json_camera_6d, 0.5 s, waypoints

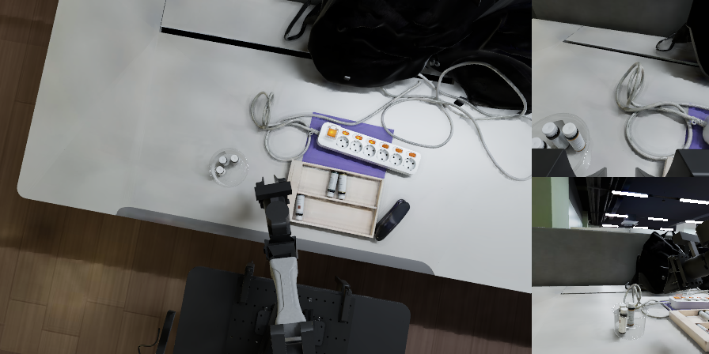R 10 9 1371, -16 -84 51, 99 -17 3, 29. Camera 1508, -1 -7 -100
{"arm": {"position": [0.010, 0.009, 1.371], "rotation": [-0.066, -0.510, -0.857, 0.985, -0.169, 0.026], "gripper": 0.029}}

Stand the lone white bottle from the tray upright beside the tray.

{"arm": {"position": [0.089, 0.156, 1.407], "rotation": [0.160, -0.680, -0.715, 0.986, 0.076, 0.149], "gripper": 0.030}}
